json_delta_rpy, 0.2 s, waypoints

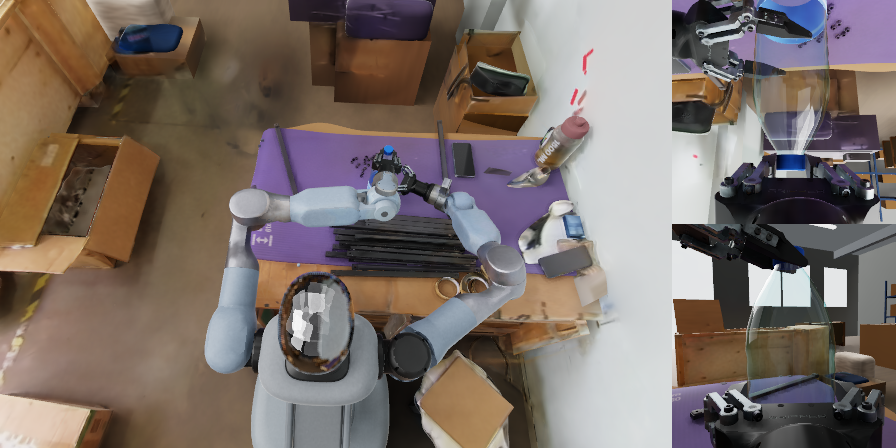R 652 -186 172, 42 91 0, 91 -42 0, 87. L 653 -189 296, 92 -13 -38, 14 99 0, 31. Camera -109 -27 1234, 45 0 -89, 4 -100 2

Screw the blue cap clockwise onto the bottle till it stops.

{"right": {"position": {"x": -0.1, "y": -0.1, "z": -0.1}, "rotation": {"roll": 0.0, "pitch": 0.1, "yaw": 0.0}, "grip": 0.45}, "left": {"position": {"x": -0.3, "y": -0.9, "z": 3.8}, "rotation": {"roll": -0.1, "pitch": 0.0, "yaw": -0.1}, "grip": 0.00}}
